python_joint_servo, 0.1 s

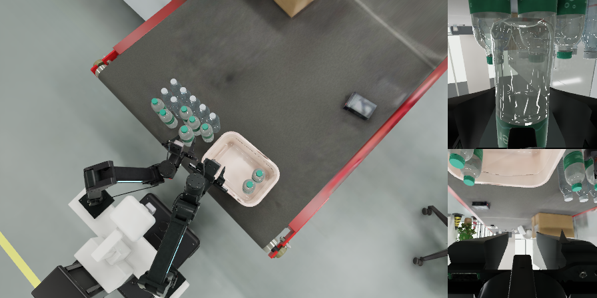R joints 23 93 93 -30 12 7, 467 -84 365, 84 14 -52, -17 99 0, 44. L joints -30 111 53 57 -50 0, 481 122 224, 94 34 -6, -34 94 2, 57. Camera 345 -237 1488, 16 16 -97, 71 -71 0
right.servo_j([0.402, 1.628, 1.620, -0.515, 0.201, 0.120])
right.gripper.move(0.044)
left.servo_j([-0.529, 1.945, 0.928, 0.992, -0.870, -0.005])
left.gripper.move(0.057)

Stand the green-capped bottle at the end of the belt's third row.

right.servo_j([0.317, 1.595, 1.504, -0.416, 0.123, 0.068])
left.servo_j([-0.492, 2.000, 0.918, 1.034, -0.930, -0.023])
left.gripper.move(0.016)
